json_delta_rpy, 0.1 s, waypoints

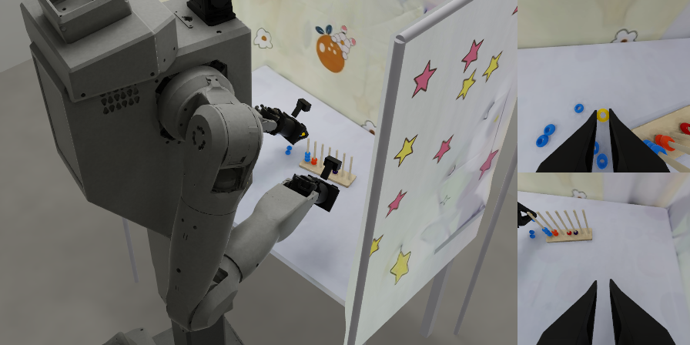R 437 -15 148, 69 26 -67, 35 -94 -1, 19. L 586 330 56, 75 7 -66, 9 -100 0, 18. Base. Camera -471 -1095 1563, 38 62 -69, 85 -53 0

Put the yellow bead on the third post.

{"right": {"position": {"x": 0.4, "y": 0.3, "z": -0.2}, "rotation": {"roll": -0.4, "pitch": -0.1, "yaw": 0.9}, "grip": 0.23}, "left": {"position": {"x": -21.1, "y": -34.0, "z": 60.0}, "rotation": {"roll": 1.4, "pitch": -1.8, "yaw": 3.9}, "grip": 0.17}, "base": {"forward": -0.7, "left": 0.3, "turn_left": 0.0}}
